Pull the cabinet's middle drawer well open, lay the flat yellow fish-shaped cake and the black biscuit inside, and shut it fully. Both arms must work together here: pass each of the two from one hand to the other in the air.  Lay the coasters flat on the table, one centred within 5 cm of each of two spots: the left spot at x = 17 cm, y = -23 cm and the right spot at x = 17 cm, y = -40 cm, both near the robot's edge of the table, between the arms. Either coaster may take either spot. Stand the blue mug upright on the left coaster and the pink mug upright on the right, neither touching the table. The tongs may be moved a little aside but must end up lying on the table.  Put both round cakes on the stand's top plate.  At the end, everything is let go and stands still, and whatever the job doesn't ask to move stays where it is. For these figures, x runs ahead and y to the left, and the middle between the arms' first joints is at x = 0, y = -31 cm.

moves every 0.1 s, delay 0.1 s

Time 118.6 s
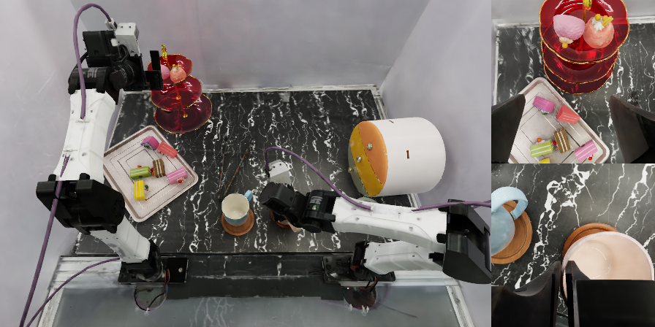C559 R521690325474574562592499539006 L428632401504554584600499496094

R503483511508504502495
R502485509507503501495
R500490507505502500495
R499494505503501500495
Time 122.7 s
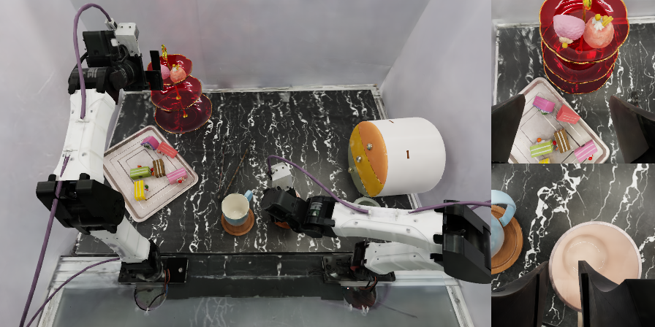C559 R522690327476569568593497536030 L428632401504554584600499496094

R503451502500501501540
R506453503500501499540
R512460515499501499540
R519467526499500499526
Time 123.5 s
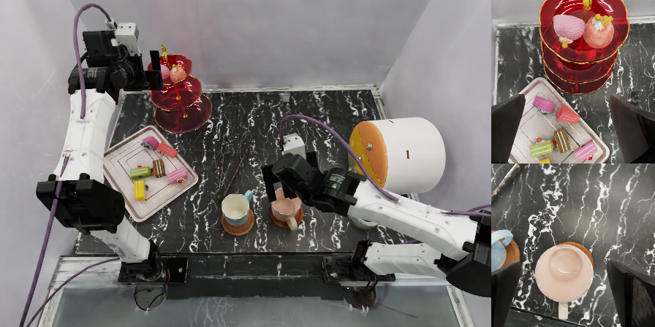C559 R529672337480569569595496530094 L428632401504554584600499496094

R504479522501493503500
R499480518501493503500
R497481516502493503500
R496482515502494504500
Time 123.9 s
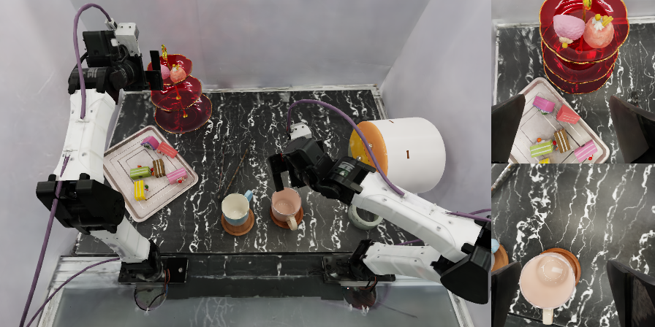C559 R534670343481570568595496531094 L428632401504554584600499496094

R496484515502494504500
R495485514502495504500
R493485514502495504500
R493484515502495504500
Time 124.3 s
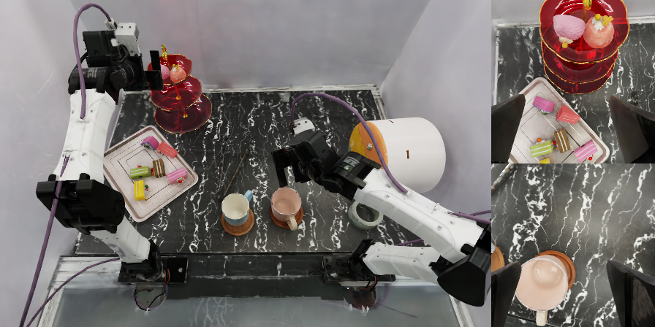C559 R536669345480571568595496532094 L428632401504554584600499496094

R493484515502495504500
R493485513503496504500
R491485510503496504500
R491486508503496504500
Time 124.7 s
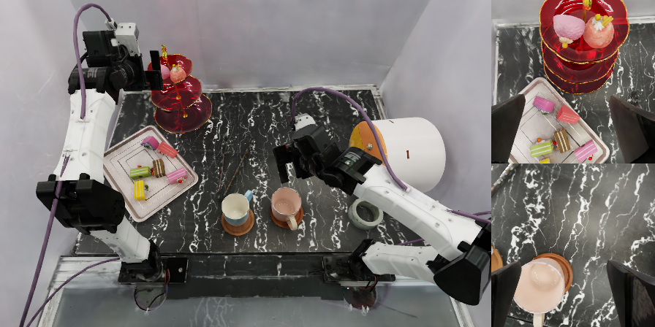C559 R536668347480571567594496533094 L428632401504554584600499496094

R491486508503496504500
R491487508503496504500
R491487508503496504500
R492488507503497504500
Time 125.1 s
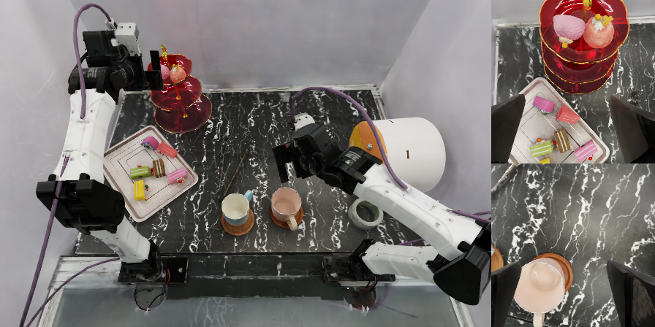C559 R536667348478571567594497534094 L428632401504554584600499496094

R494492505502498503500
R496497502
hold
hold
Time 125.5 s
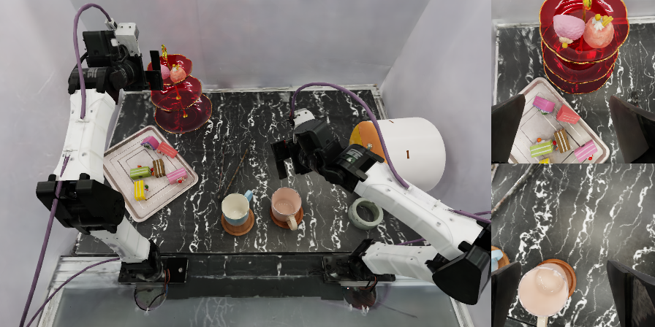C559 R534664349474569568593499536094 L428632401504554584600499496094

hold
hold
hold
hold
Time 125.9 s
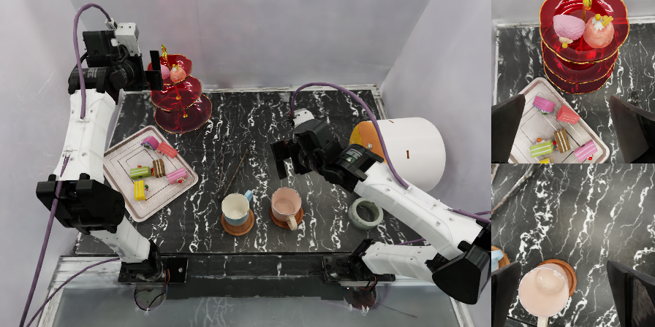C559 R534664349474569568593499536094 L428632401504554584600499496094

hold
hold
hold
hold
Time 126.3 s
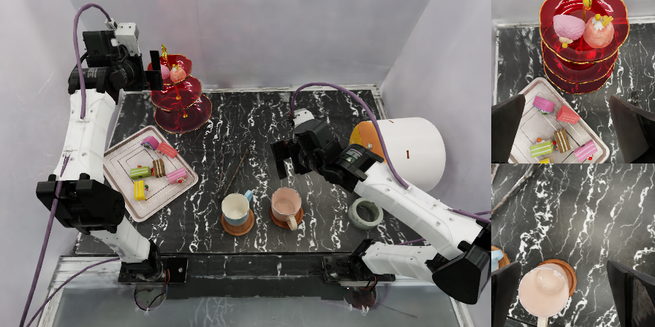C559 R534664349474569568593499536094 L428632401504554584600499496094

hold
hold
hold
hold
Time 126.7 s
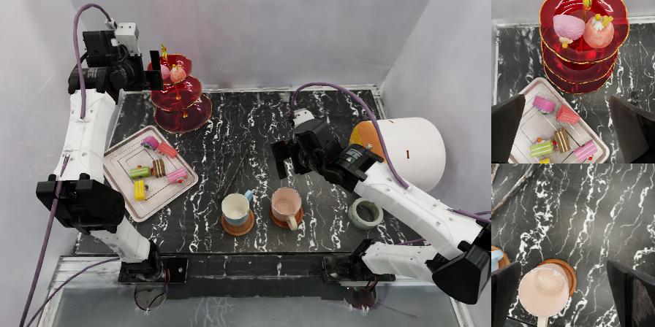C559 R534664349474569568593499536094 L428632401504554584600499496094

done
